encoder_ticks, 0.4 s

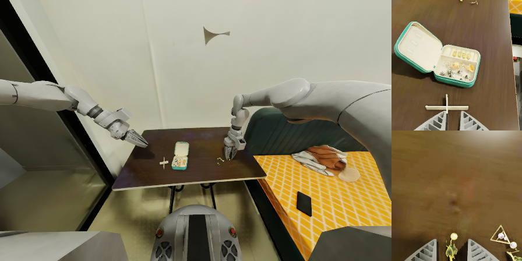R joints 29 -14 -143 -40 -40 68 2, 438 -231 16, 0 1 -100, -19 98 1, 26. L joints -66 70 157 -85 -57 -2 -65, 363 293 193, 11 -60 -79, -98 -17 0, 10. Base. Camera -119 22 580, 85 -2 -52, -2 -100 1
2383,1887,415,1588,1597,2819,2068,26,1295,2840,3834,1076,1395,2021,1305,10,0,0,2048

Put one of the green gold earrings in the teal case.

2392,1899,376,1582,1622,2807,2054,28,1295,2840,3834,1076,1395,2021,1305,11,0,0,2048
